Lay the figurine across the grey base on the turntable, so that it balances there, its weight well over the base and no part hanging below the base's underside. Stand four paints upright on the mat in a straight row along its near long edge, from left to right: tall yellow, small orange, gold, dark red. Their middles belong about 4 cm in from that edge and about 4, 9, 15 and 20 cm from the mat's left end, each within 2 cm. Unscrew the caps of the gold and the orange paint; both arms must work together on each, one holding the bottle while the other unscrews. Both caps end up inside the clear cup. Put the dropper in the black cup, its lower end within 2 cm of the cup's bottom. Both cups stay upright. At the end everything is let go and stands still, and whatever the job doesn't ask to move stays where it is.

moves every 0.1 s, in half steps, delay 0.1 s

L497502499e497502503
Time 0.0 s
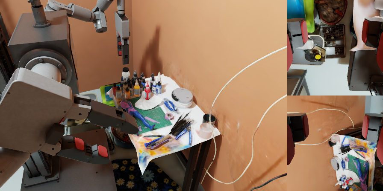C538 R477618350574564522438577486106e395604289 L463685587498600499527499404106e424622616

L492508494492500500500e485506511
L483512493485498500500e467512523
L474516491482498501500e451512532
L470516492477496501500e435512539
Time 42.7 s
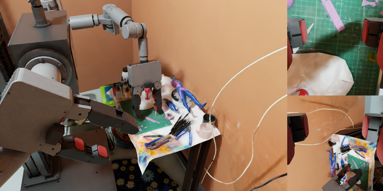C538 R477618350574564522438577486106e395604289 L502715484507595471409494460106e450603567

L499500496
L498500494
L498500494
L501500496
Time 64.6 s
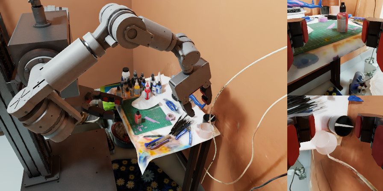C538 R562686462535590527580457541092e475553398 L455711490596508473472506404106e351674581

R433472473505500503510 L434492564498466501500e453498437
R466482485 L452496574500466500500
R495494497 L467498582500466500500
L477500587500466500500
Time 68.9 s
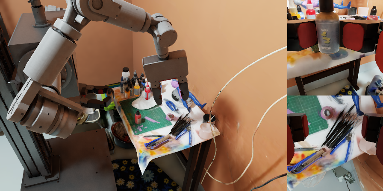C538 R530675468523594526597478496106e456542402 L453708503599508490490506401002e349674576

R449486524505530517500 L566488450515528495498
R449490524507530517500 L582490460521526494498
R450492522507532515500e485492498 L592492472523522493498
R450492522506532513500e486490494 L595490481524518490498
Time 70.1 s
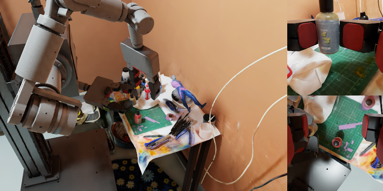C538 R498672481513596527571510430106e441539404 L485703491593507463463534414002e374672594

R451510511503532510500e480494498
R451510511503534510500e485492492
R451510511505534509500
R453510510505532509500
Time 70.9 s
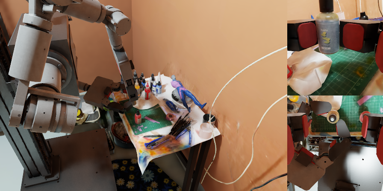C538 R478676485512596527530522407106e429538405 L485703491593507463463534414002e374672594

hold
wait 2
R504520511500500500460
R508540520500500500460
R508546520500500500476
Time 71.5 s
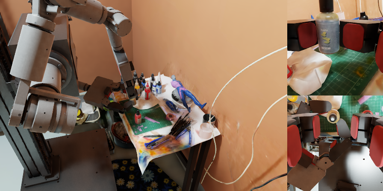C538 R479679486512596526529522407063e432539406 L485703491593507463463534414002e374672594

R508546519500500500483
R507542515500500500513
R504538511
R503536510
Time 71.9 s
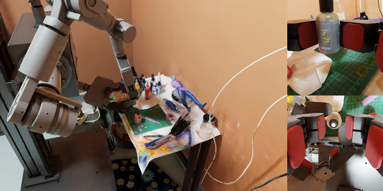C538 R481689490512596526529522407046e442542409 L485703491593507463463534414002e374672594

R505536509
R501520504500500500460
R500506500500500500464
R501504502500500500487
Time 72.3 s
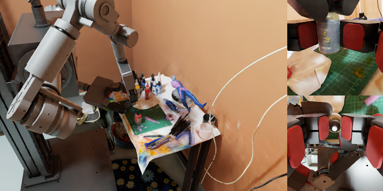C538 R482694491512596526529522407013e449545411 L485702490592506462463534414002e374672594

R501506502e522504495 L501504502
R501506502e524504495 L501504502
R501506502
R500506500
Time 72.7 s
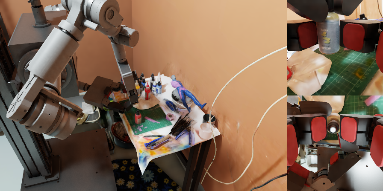C538 R482695491513596526529522407003e451546410 L485703490592506463463534414002e374672594

R501504502
R501502502499484496497
R498502501495470491497e525504492
R499500498491442484497
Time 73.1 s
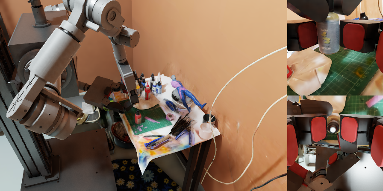C538 R482696492513596526539519410003e454547410 L485703491593507463463534413002e374672594

R500500500489418478497
R500500500488404474498
R499500498487396471498
R501500497487396471498e525508492
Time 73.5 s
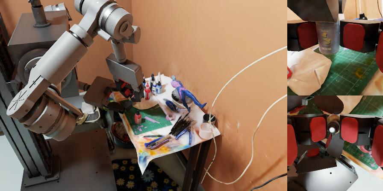C538 R481696493513596526586503449003e461548408 L485703490592507462463534414002e374672594

R502500499487396471498
R500500500485396471498
R500500500485396471498
R499502498487396473498
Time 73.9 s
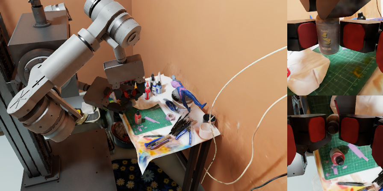C538 R481695493513596527594480527003e467550406 L485703490592507462462534414002e374672594

R499500498487396473498
R502500499487396471498e512508498
R501500497487398471498e508508500
R502500499487402473498
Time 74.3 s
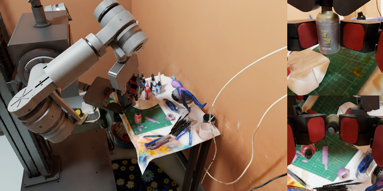C538 R480695493512595528540470586003e473554404 L485704490592507462462534414002e374672594

R502502499485404473498
R499500498488418476498
R501500497492432480498e506504498
R502496499495464489498e497498499
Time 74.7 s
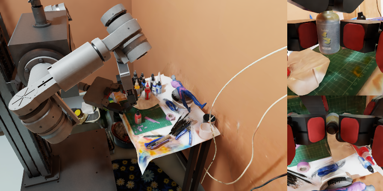C538 R479695492512595528472477593003e477557403 L485704490592507462462534414002e374672594

R499494498499492498498
R499486496
R500478494
R498474492
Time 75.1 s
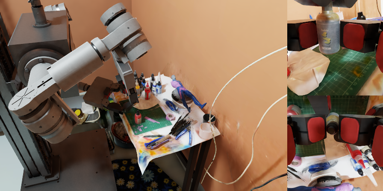C538 R479693492512595528462479590003e477555402 L485704490592507462462534414002e374672594

R498468492
R495470491
R497472490e482478491
R499484496e484484496
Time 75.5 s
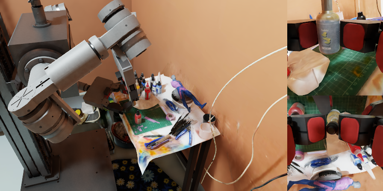C538 R479687490512595528462479590003e476552399 L485704490592507462462534414002e374672594

R500496500
hold
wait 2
R509480481
R517460461500502500498
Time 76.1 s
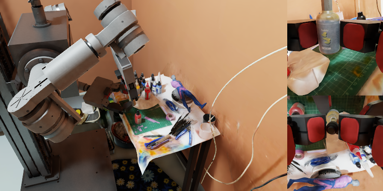C538 R479685489512595528462479590003e474550397 L485704490592507462462534414002e374672594

R544464459503518501498
R562476464505530503498
R565490474506534505498e492484475 L502508493493504504498
R563500481506534505498e492488488 L503518489485508507498
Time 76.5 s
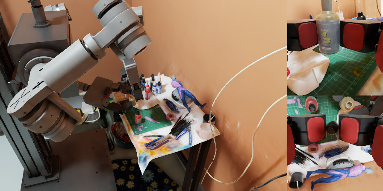C538 R489679481515595528476476594003e476546389 L485704490592508462461532414002e375671595

R560502484506534505498 L504524484480510510498
R562504483506534505498 L504526480477512513498
R562504483506534505498 L504526480479510513498
R562502483506534505498 L504524484480508510498
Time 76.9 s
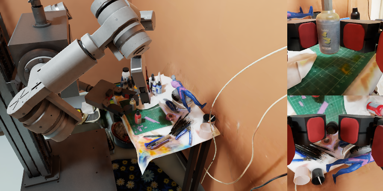C538 R502680477518594527501472596003e475545386 L485709486588509454453515413002e379670597

R560504484506534505498e495498504 L506522486485506507498
R560504484505536503498e494498506 L507520489493504504498
R562504483505536503498 L508518491
R562504483506534505498 L510518493
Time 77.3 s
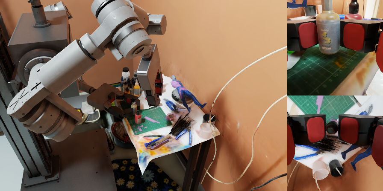C538 R515680474523594525528469591003e476545386 L486714484586509450449505414002e383669597

R566506482506534505498 L507512496
R567508479506534505498
R572514476506534505498 L493500504498500501540
R579516471504534505498e512520513 L486500509498500501540
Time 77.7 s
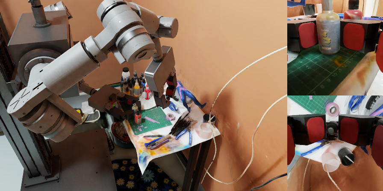C538 R530682470526594523551466579003e479548387 L487716483586508450449505414013e384670596

R584522468504532505498e519526513 L482500510500500500536
R587526465506530505498 L482500510500500500512
R588532460504526505498 L482500510
R588534458502522506498 L482502510500500500505
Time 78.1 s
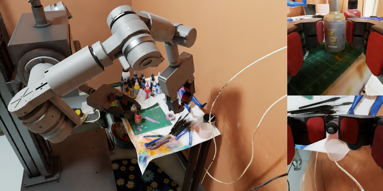C538 R549686463528594520569466564003e484555388 L484716485586508449449506414050e382669597

R586538459502520506498 L467496521500500500508
R586538459502518506498 L450490528
R566536469501514504498 L428488531501494502540
R548536479501510504498e517548516 L411486532500488500540
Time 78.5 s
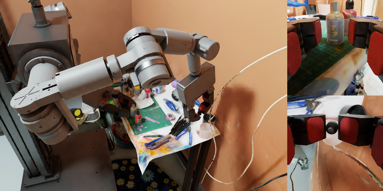C538 R569694454527595517579468552003e493567388 L476714490586508450450506414075e377668600

R532534490 L406488527500484500516e442510482
R523532501 L405488523500480500508e442516468
R516534505 L405490523501480502500
R513538507 L402486522499480503500
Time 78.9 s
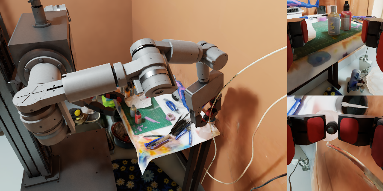C538 R576701453527595517581468550003e496577391 L453711496593508463463506407106e362670595

R506522505500502500526 L414488520498482501500
R501504502500502500526 L427490514500484500500
R500494500500500500517 L461494508500492500500
R500492500500500500506 L490498501
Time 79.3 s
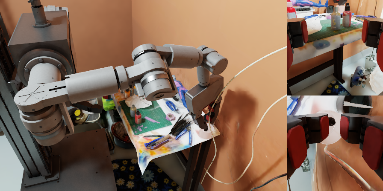C538 R577704453526595516581469549032e497580392 L438709499596509472472505404106e351671588

R500488500
R500486500
R485466492
R468450485
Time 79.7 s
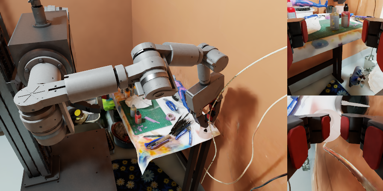C538 R576701453527595516581469549023e496577391 L437709498596509472472504404106e350671587

R451436496504502499540
R431434509508502498540
R425440523510504499540
R422448532513506500540
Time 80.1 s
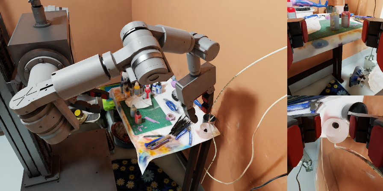C538 R563688454527594520582467547075e489560385 L437709498596509472472504404106e350671587

R420458539514510504521
R417464544513514507507e450452507
R417472551512516511500e454464520
R417480555511518515500
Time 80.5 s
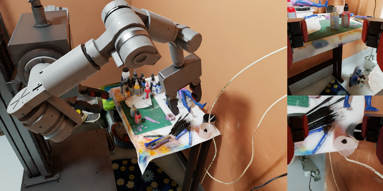C538 R545680463525593527587466536106e480549383 L437709498596509472472504404106e350671587

R415486558512520517500
R416488560512520519500
R416494560512520519500
R418498559512518517500
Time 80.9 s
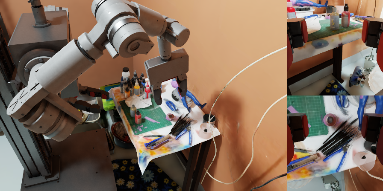C538 R528677474517593532595476520106e475545387 L437709498596509472472504404106e350671587

R418506561511516515500
R419512563510516514500e472494532
R418520561510516512500e471496534
R423524562509514510500
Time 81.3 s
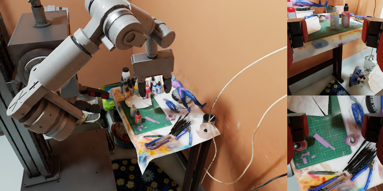C538 R509679488510592538599487506106e470544392 L437709498596509472472504404106e350671587

R427530560509512510500
R425534561509512510500
R425534561509512510500
R425534561509512508500
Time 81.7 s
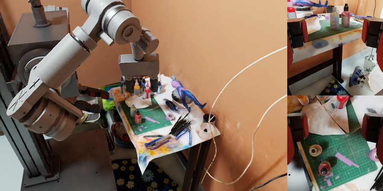C538 R492686502507590544600495495106e466546400 L437709498596509472472504404106e350671587

R425536561509512508500
R425536561509512508500
R433532554507510508500
R439528548506508506500
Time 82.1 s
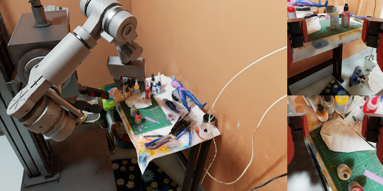C538 R478693513506587548599500487106e464550408 L437709498596509472472504404106e350671587

R466516525503504503500
R492504507
hold
hold
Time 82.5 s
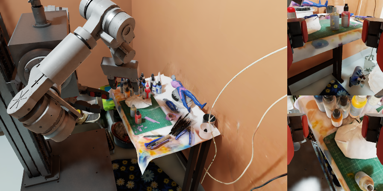C538 R471696518505587550599504484106e461552412 L437709498596509472472504404106e350671587

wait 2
R513506494498510501460
R524512488494520500460
R529514487492524500460
R533518484491522499460
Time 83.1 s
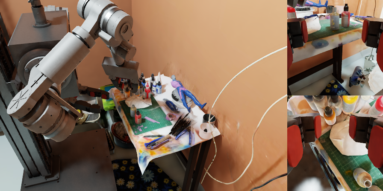C538 R475697516509588546596504473037e461553413 L437709498596509472472504404106e350671587

R531522484491520497496
R531524486491520499500
R530530489493516498507
R520538490494514500507
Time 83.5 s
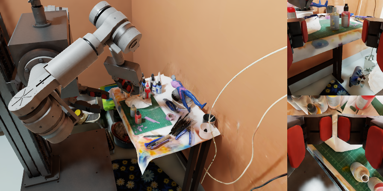C538 R481702514516591539591502458004e468560415 L437709498596509472472504404106e350671587

R511544495497508499506
R503546497499502498507
R502546499
R500548500
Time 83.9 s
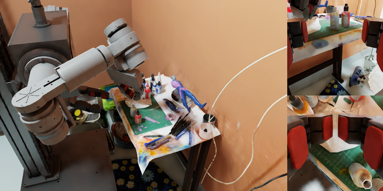C538 R483711512519591536588500453009e477571416 L437709498596509472472504404106e350671587

R500528500500500500507
R498508501
hold
R502500499500500500507
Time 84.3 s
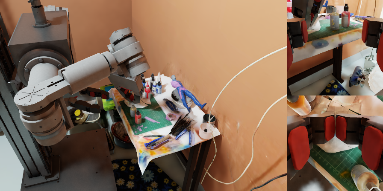C538 R483716512519591536589500453007e480577417 L437709498596509472472504404106e350671587

hold
hold
hold
R500500500500500500507
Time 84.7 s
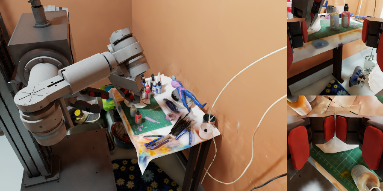C538 R483716512519591536589500454010e480577417 L437709498596509472472504404106e350671587

hold
R500502500500500500507
R500504500
R500504500
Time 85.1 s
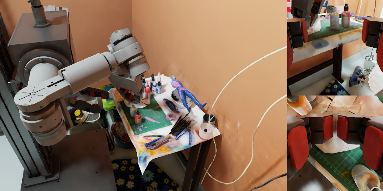C538 R482716513519591536589500453007e480578417 L437709498596509472472504404106e350671587

R500504500500500500507
R500504500e511516496
R500506500e513518496
R500500500
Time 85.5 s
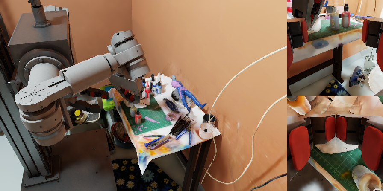C538 R483717513519591536589500454009e481579417 L437709498596509472472504404106e350671587

R500500500
hold
R500502500500500500507
R500500500500500500507
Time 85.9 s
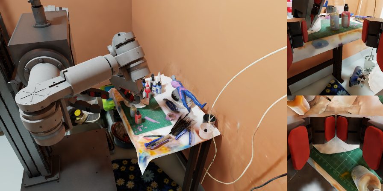C538 R483717513519591536589500454008e481580416 L437709498596509472472504404106e350671587

hold
hold
R500500500500500500507
hold
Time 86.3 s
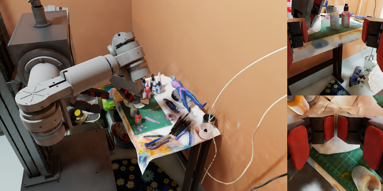C538 R483717513519591536589500454013e481580416 L437709498596509472472504404106e350671587

hold
R500500500500500500507
hold
hold
